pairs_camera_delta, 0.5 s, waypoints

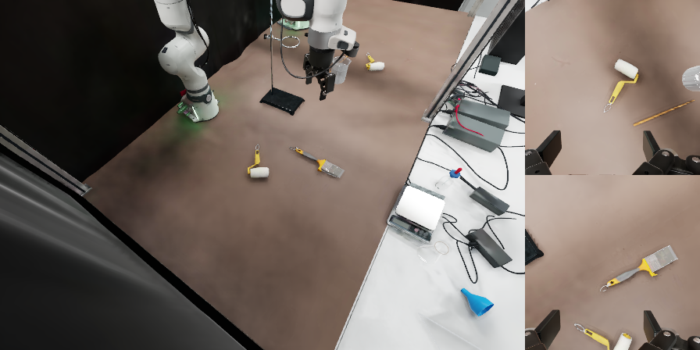R 186 -295 832, 6 52 85, 41 76 -50, 88. L 632 -933 1156, 14 67 73, -89 41 -20, 88. Camera 868, -6 -54 -84

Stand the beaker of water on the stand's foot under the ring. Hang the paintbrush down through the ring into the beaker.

R: position x=+11 y=+58 z=+45 rotation rx=-3.7 ry=-20.9 rz=-32.2 | L: position x=-59 y=+78 z=+44 rotation rx=-11.0 ry=+17.4 rz=+21.5 grip=+1
